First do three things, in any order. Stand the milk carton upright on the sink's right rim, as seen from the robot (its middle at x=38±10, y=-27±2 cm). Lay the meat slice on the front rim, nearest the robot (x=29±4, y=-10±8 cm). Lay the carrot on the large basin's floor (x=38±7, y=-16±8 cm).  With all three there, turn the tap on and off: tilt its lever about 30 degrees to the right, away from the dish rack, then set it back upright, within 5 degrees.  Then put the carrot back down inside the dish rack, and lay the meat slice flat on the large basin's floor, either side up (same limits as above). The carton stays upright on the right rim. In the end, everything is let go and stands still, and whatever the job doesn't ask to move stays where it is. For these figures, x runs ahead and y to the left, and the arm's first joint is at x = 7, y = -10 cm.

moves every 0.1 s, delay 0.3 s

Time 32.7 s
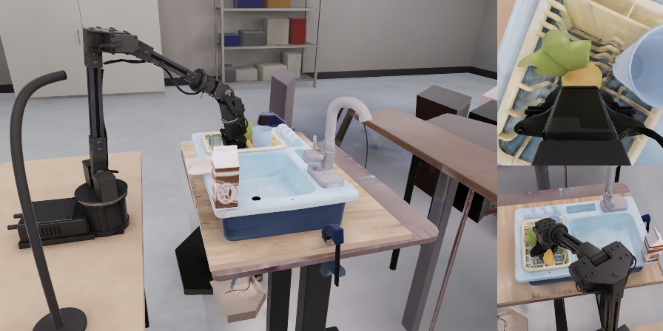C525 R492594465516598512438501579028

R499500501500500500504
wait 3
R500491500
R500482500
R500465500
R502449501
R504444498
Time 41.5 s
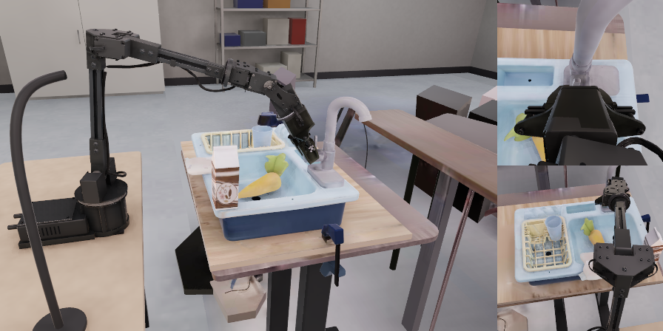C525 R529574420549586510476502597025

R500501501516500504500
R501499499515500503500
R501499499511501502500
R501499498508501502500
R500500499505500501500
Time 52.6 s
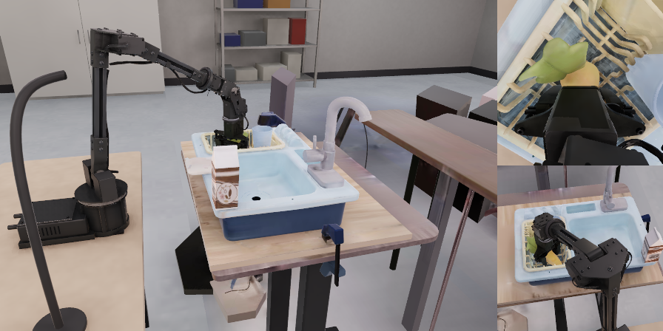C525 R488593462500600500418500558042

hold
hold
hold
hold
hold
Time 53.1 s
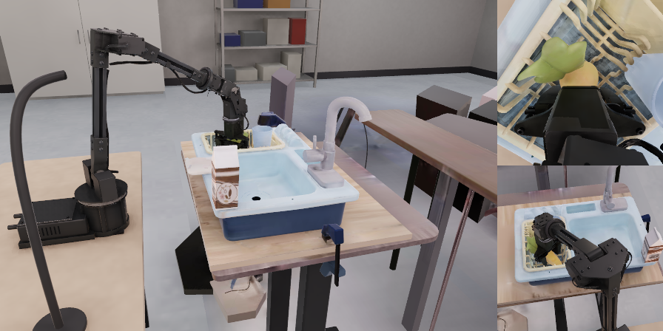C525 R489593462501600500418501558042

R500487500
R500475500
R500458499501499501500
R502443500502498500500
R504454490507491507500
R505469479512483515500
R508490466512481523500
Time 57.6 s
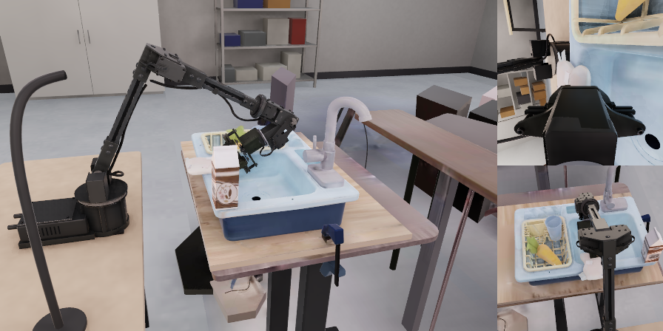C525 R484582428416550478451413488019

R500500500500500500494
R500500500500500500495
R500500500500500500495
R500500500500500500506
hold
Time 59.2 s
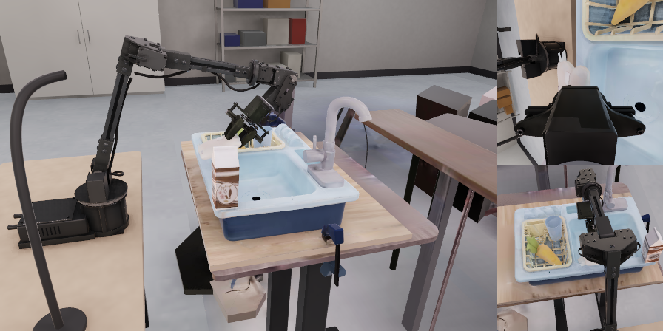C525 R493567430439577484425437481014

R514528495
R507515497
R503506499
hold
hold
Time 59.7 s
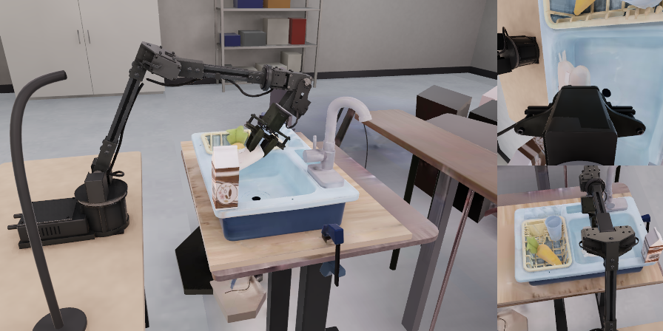C525 R502576428444581485421442481014

hold
R498508499500500501500
R494517499
R495524499499500502500
R497525500499501502500
R499520500
R498515500
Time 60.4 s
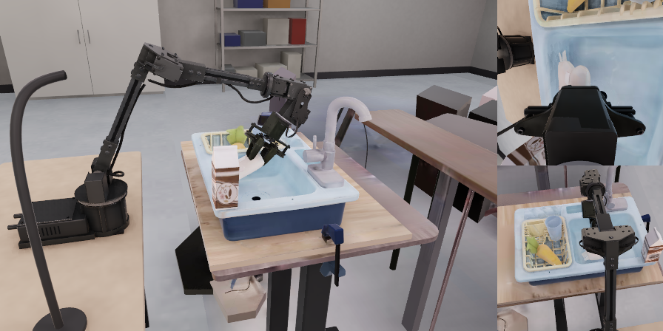C525 R502581428444582485421442481014

R499510500
R499507500
R499505500500500501515
R499503500499500501516
R499501500499501501510
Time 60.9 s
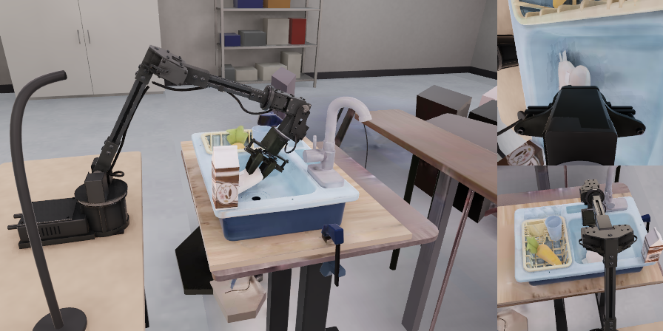C525 R502588428444581485421442481014

hold
hold
hold
hold
hold
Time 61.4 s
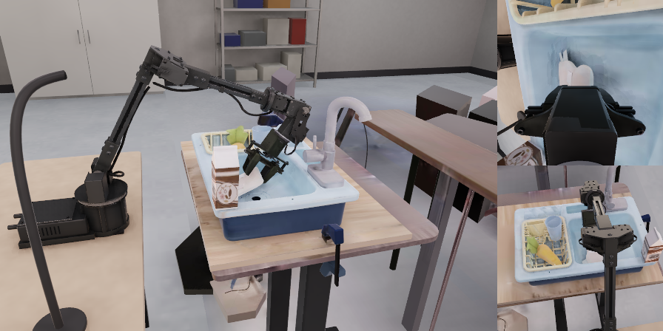C525 R501588428443581484422441481029

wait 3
R501502502502500496507
R502504503504501493507
R502505504505501491509
R503505503504500490506
R508502504503500491500
R513499505503501494500
R508482504504500492506
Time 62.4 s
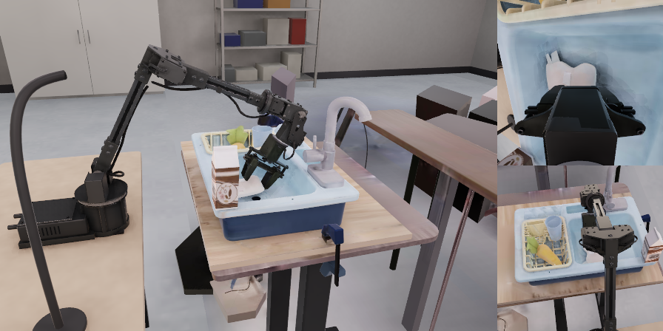C525 R502592428451586486416449479039

R500466502505499489506
R485451499506499485507
R474442496506500481505
R476450496505500483500
R480461497504500487500
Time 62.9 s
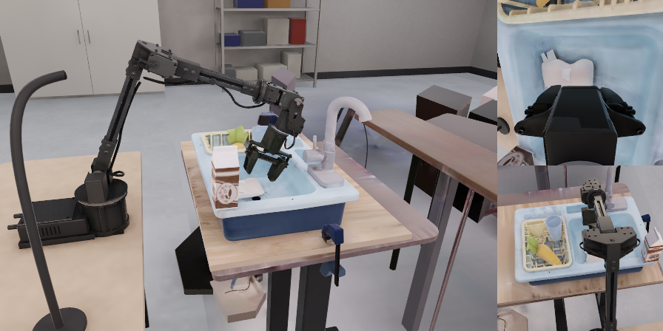C525 R502583428463592489410462478046

R489480499503499493500
R496492501503499497500
R499497502
R500499502
hold
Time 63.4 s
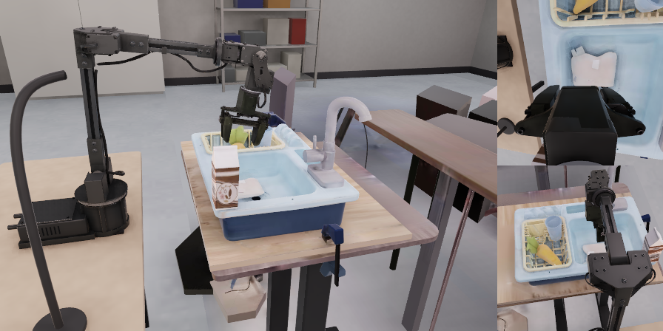C525 R495568426480598493405479478049

R500499502
hold
hold
hold
hold
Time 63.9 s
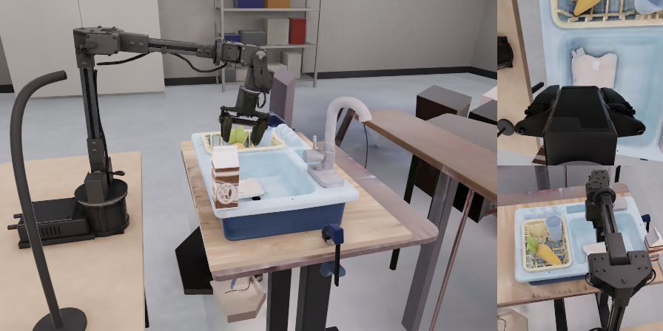C525 R494568426479598494405479477049

hold
hold
hold
hold
hold
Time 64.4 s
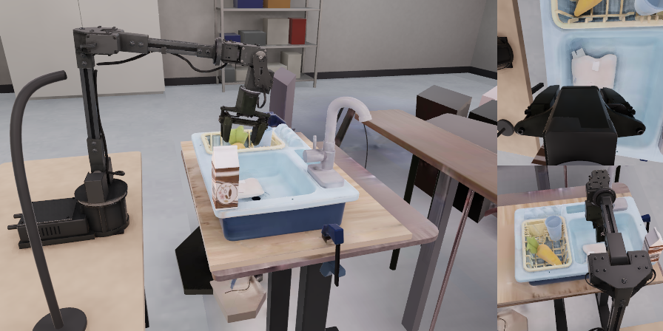C525 R494568426479598495405479477049

hold
hold
hold
hold
hold
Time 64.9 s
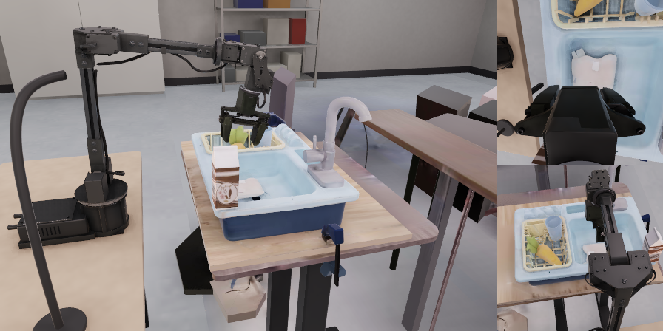C525 R494568426479598495405479477049

done
